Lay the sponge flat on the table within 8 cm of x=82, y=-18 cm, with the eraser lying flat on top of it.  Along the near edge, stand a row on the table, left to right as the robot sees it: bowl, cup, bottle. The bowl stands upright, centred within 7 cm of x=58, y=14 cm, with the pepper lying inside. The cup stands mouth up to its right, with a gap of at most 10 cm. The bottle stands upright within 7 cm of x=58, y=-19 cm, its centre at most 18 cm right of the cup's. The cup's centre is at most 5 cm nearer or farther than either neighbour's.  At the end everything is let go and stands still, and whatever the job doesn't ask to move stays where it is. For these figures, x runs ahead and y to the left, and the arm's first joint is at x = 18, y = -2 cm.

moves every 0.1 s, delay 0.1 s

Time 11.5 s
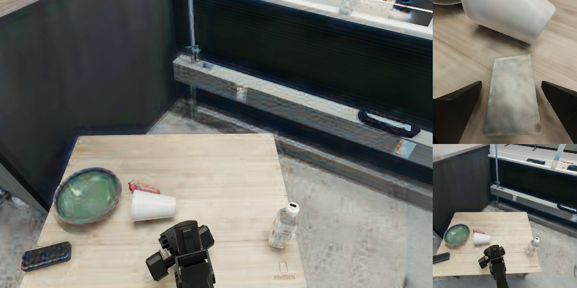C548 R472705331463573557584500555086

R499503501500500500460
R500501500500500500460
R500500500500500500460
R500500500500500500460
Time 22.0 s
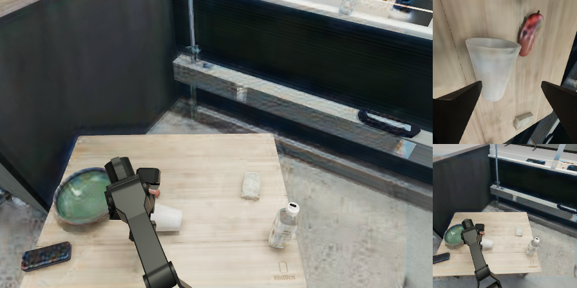C548 R458681350507590543503456590086

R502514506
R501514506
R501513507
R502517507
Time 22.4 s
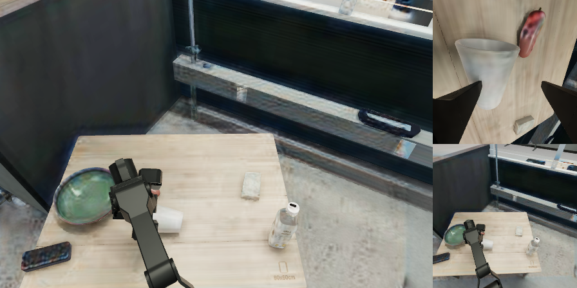C548 R458684352506589545503455589086

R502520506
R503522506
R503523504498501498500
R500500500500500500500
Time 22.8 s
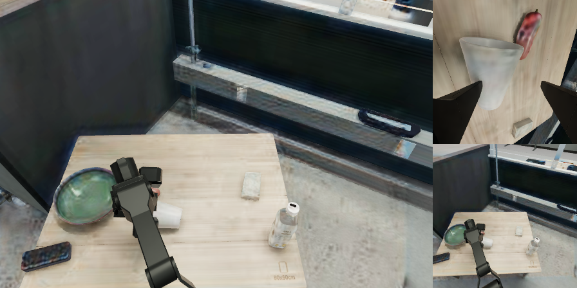C548 R457687354505589545503455589085

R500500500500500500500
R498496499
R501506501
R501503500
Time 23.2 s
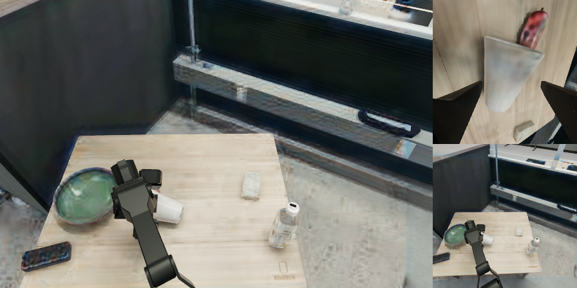C548 R458689354506589544502455589085

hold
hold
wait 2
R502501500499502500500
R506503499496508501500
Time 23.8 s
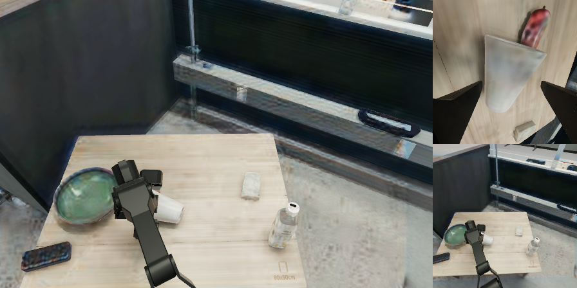C548 R458689355506590544503456590085

R511505498494515501500
R515506496492519500500
R514506495493518500500
R510504496495512500500
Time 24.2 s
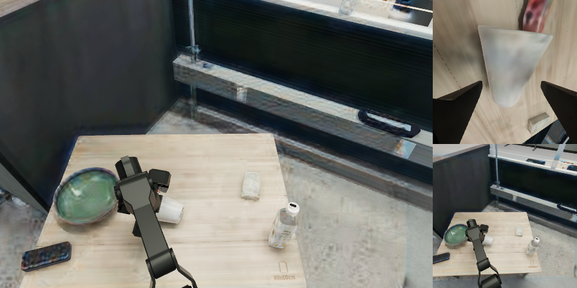C548 R462691353514593534521463591085

R504502499498505500500
hold
hold
hold
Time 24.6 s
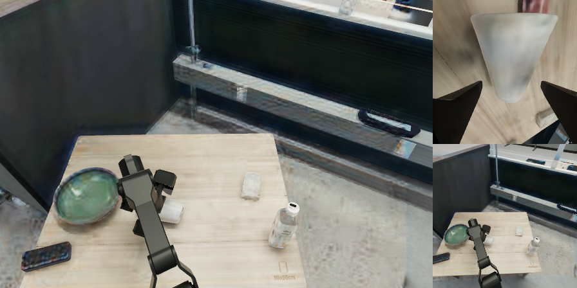C548 R464692353516594530528466590085

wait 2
R501505502
R502511503
R503512504
R503513504
R502513504
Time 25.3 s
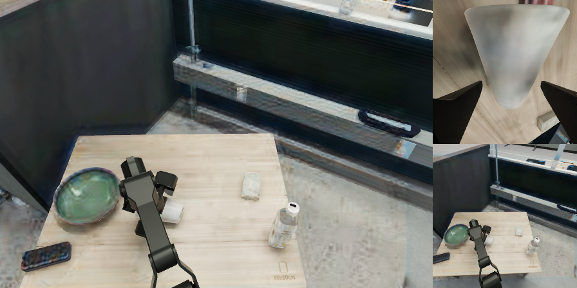C548 R465695354516594531528466590085

R502514504
R502513503
R501508502
R500505501
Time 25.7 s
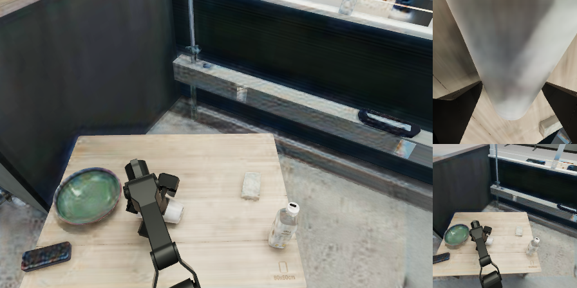C548 R466700356517594531528466590085

R501504501
R500503500500500500460
R500502500500500500460
R500501500500500500460
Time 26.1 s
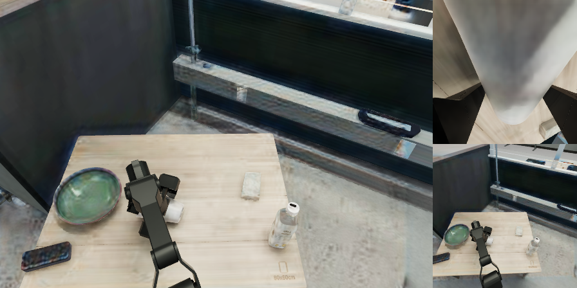C548 R466701356517594531528466590071

R500500500500500500460
R500500500500500500460
R500500500500500500460
R501495498
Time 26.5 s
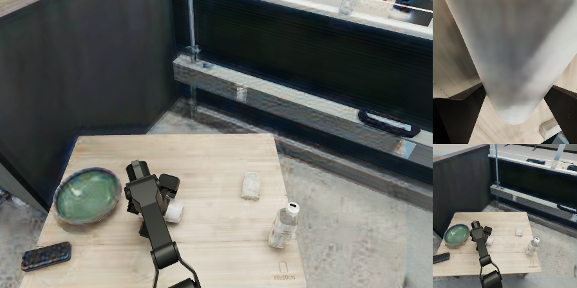C548 R466702356516594531528466590070

R501489496
R502486495
R502485495
R502485495
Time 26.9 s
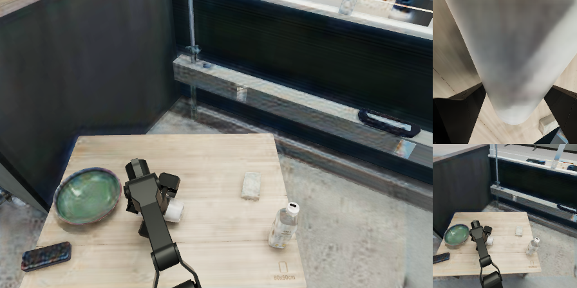C548 R466698355517594531528466590070

R502485495
R501489497
R500495499
hold
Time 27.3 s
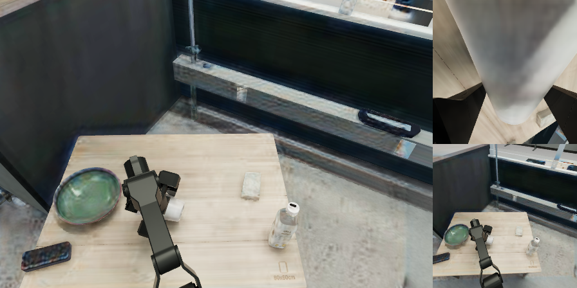C548 R467693353517594531528466590070

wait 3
R501499501
R502499502501502501490
R504499504503504503490
R507499506505506505490
R509498508507508506490
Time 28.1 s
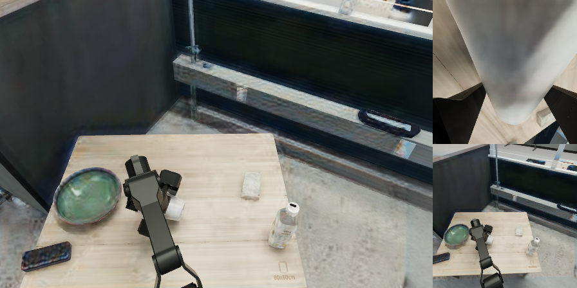C548 R468692354515593533532464588070

R512497509508509507490
R513496509509510509490
R515496509510511510490
R518496508511512511490
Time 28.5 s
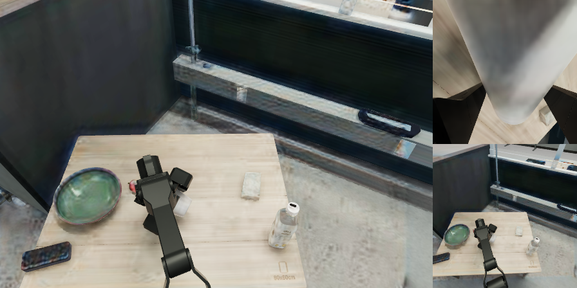C548 R473691358511590542547459578070

R521494507513513512490
R522494505513513513490
R523493503514514514490
R525492500514514514490
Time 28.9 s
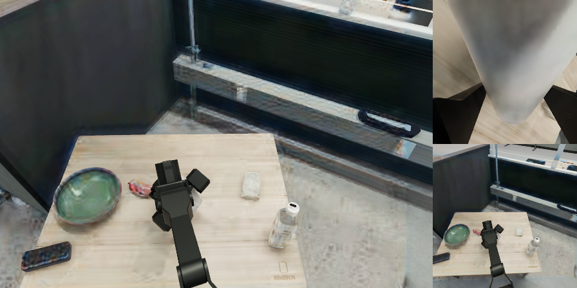C548 R481689360505583555567456560070

R526491497515513514490
R527491493515512514490
R527491490516512515490
R527491487515512515490
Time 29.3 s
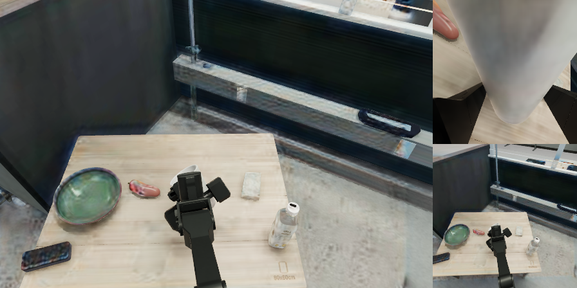C548 R492685359502571571584461537070

R526490484515511514490
R525490481515510513490
R524490478516510513490
R522491476515509513490
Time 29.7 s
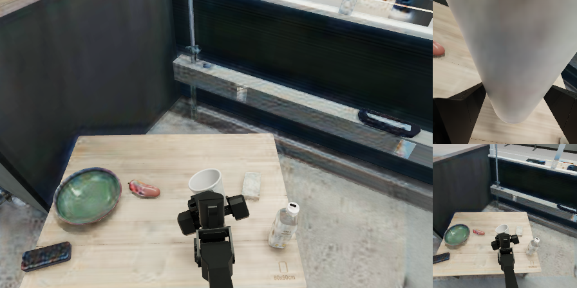C548 R502681352502554584595473515070

R520491475514507512490
R517492475513506510490
R515493475512506509490
R512494476511505509490
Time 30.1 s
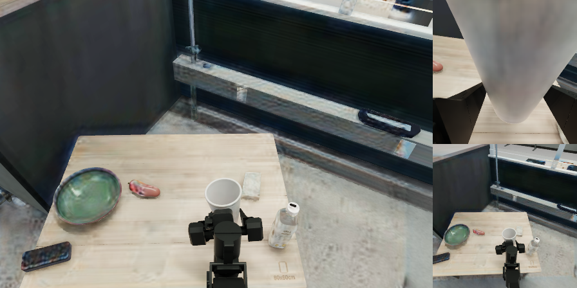C548 R510677343504538593599487501070

R510494478510503507490
R509495480508503506490
R506496484506502505490
R504498488505501503490
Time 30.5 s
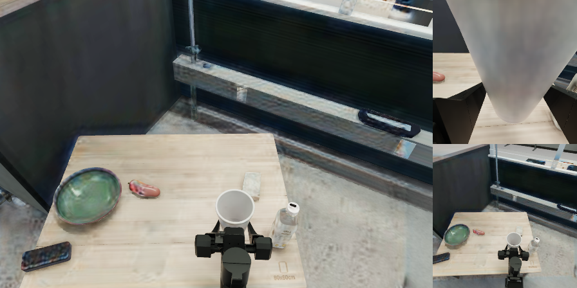C548 R515675334506526596600497494070

R502499493503501502490
R501500497
hold
hold
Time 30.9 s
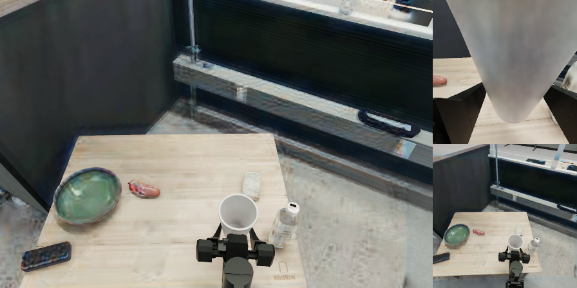C548 R515674332507523597600500493070

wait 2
R500506500
R500512500
R500515500
R500515500
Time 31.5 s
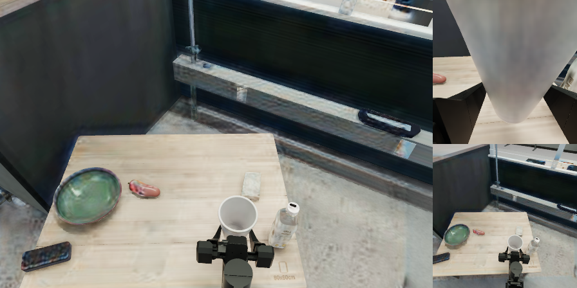C548 R515677332507523597600500493070

R500515500
R500514501
R500516500
R500514500
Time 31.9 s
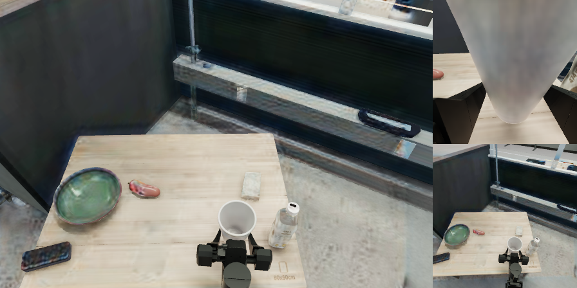C548 R515683332507523597600500493070

R500513500
R500513501
R500515500
R500515500
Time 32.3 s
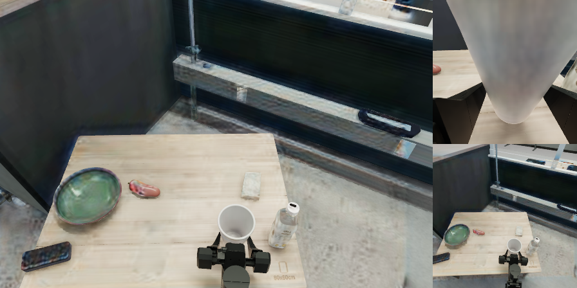C548 R515689332507523597600500493070

R500516500
R500515501
R500515500
R500513500
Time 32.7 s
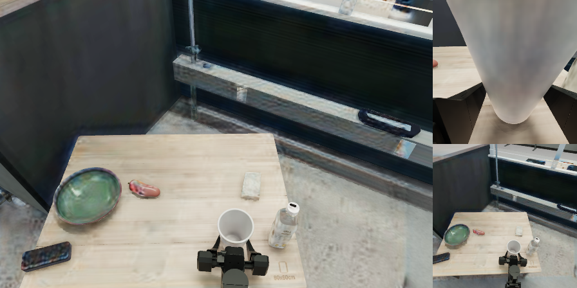C548 R515695332507523597600500493070

R500509500
R500506500
R500503500500500500516
R500501500500500500516
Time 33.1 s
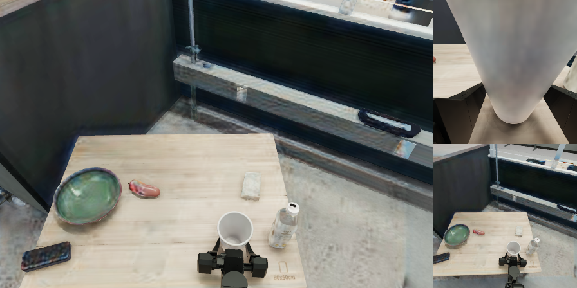C548 R515698332507523597600500493070

R500501500500500500516
hold
hold
hold
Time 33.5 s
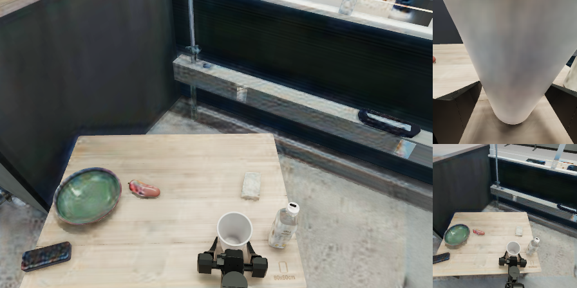C548 R515698332507522597600500493086

R500497495
R499493491
R499491488
R499491488
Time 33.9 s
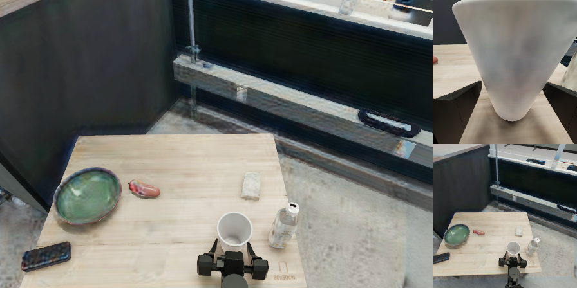C548 R515696330507522597600500493086

R500493491
R499493491
R499492489
R499491488
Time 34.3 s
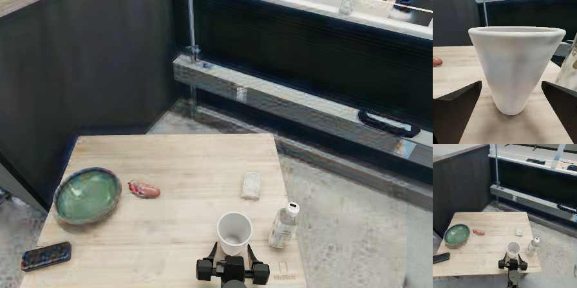C548 R515693326507522597600500493086

R499491488
R499494491
R500497496
hold
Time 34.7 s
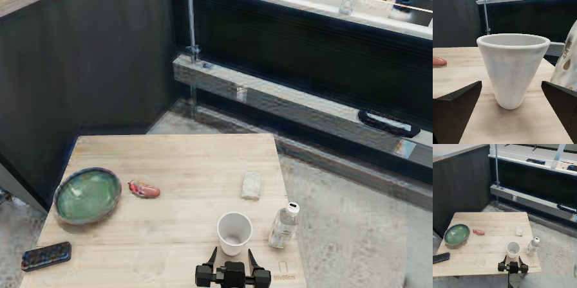C548 R515690322507522597600500493086

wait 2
R499500499
R498500498499499501500
R497499497497499502500
R497498495496500503500
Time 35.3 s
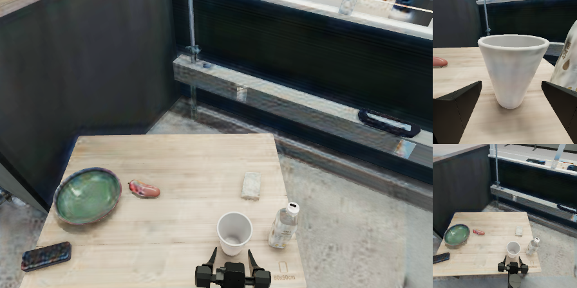C548 R514690321506523597600500493086

R495499492495500503500
R494499490495499504500
R494501488494499504500
R493501485493499505500
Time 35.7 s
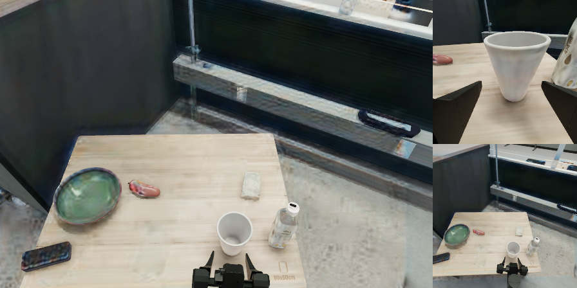C548 R512689318504530595600505494086

R492501483493499505500
R492502480492500505500
R492503479492500505500
R494504479492500505500
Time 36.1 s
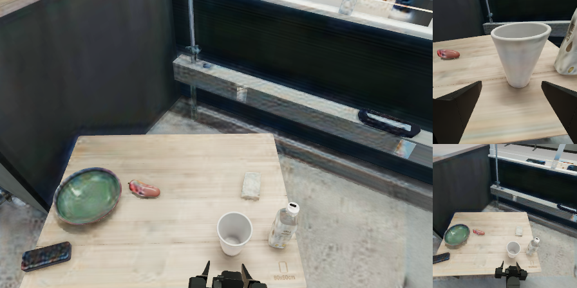C548 R509689311501540592599511494086

R495504479493500505500
R494505479494499504500
R495506479494499503500
R496506482494500503500
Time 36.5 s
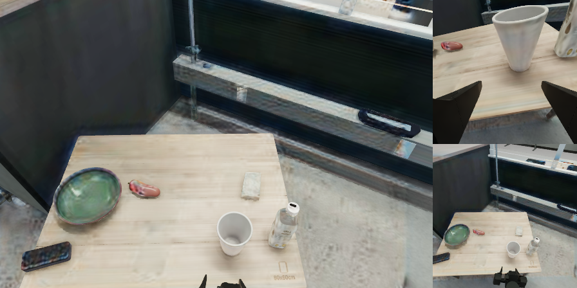C548 R507691302498549587598516493086

R497505485495501503500
R497503489497500502500
R499502494
R500501497
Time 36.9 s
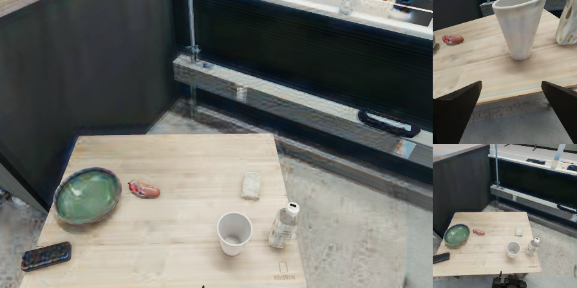C548 R506693297497553584598519492086

hold
hold
hold
hold
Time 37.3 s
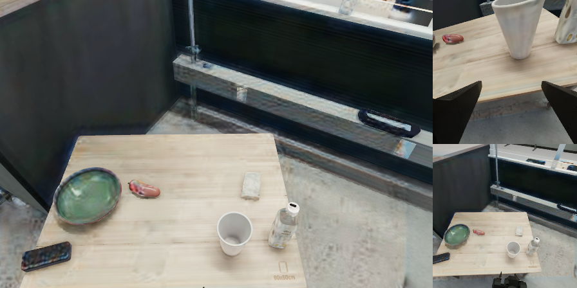C548 R506693296497554584598519492086

R499499501500500501500
R496495505499500503500
R492489509498501505500
R488483515498501508500
R484481519497501510500
R481478524496502512500
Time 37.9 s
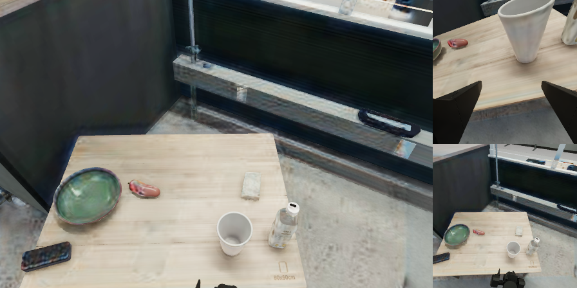C548 R502688300493556583596527490086

R475476529496502514500
R470477533495502515500
R464479537493502516500
R459482540492503517500
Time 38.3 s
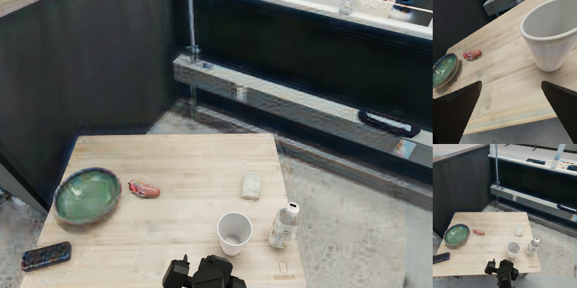C548 R491679312484559579589544485086

R453487541491503517500
R448492541491504517500
R444497540491504516500
R440504537490504515500
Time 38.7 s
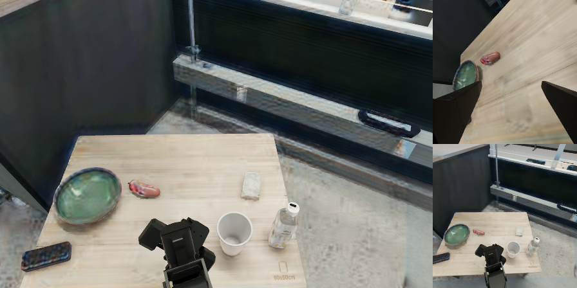C548 R472675329474564572576560474086

R438509534489504515500
R438514529489505514500
R438518524489505513500
R441521519490504511500
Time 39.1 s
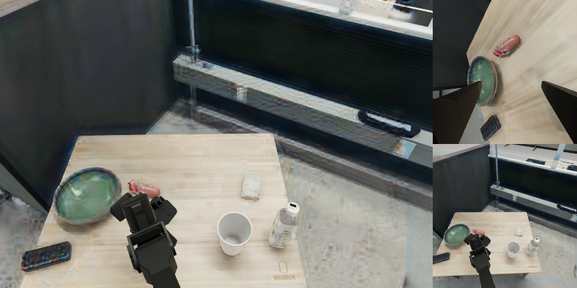C548 R447680341465569564561568460086

R445523514490504510500
R451523510491504508500
R457522506493503506500
R466519503494503505500
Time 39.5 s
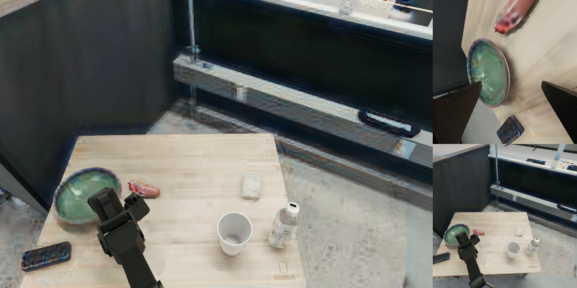C548 R426690346460572557550569447086

R475514501496502504500
R486509501497502503500
R495504501
hold
